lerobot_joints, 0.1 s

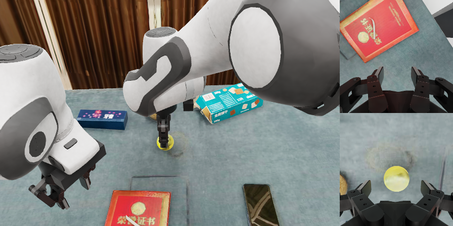R joints 13 34 10 -107 -8 141 75, 592 -14 61, 0 0 -100, -100 5 0, 85. L joints -12 -24 0 -165 0 140 72, 333 177 172, 0 0 -100, -78 63 0, 47. Camera -17 -11 702, 74 -2 -68, -5 -100 -1
{"right_j1.pos": 12.8, "right_j2.pos": 34.5, "right_j3.pos": 9.5, "right_j4.pos": -107.2, "right_j5.pos": -8.5, "right_j6.pos": 141.0, "right_j7.pos": 74.9, "right_grip.pos": 100, "left_j1.pos": -12.0, "left_j2.pos": -24.2, "left_j3.pos": -0.4, "left_j4.pos": -164.7, "left_j5.pos": -0.5, "left_j6.pos": 140.4, "left_j7.pos": 71.7, "left_grip.pos": 56}

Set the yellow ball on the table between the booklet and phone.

{"right_j1.pos": 13.3, "right_j2.pos": 37.6, "right_j3.pos": 9.0, "right_j4.pos": -106.4, "right_j5.pos": -9.0, "right_j6.pos": 143.4, "right_j7.pos": 75.4, "right_grip.pos": 100, "left_j1.pos": -12.0, "left_j2.pos": -24.2, "left_j3.pos": -0.4, "left_j4.pos": -164.7, "left_j5.pos": -0.5, "left_j6.pos": 140.4, "left_j7.pos": 71.7, "left_grip.pos": 56}
